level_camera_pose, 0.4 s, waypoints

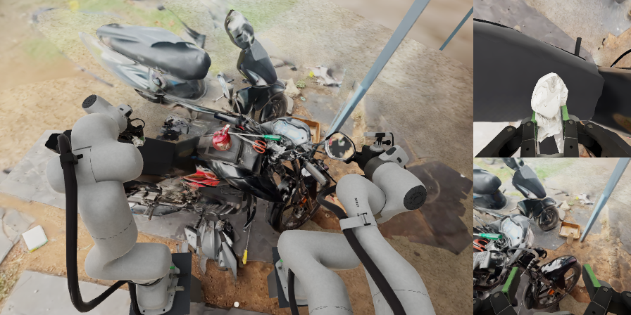R 441 796 521, -6 56 83, 100 1 7, 91. L -499 1038 730, 19 97 16, 96 -22 19, 33. Camera 1981, 0 86 51, 100 0 0
R610699380494556583600501507091 L375759433519597516596478519033

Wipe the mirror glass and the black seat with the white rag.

L375758432519597517596478519000
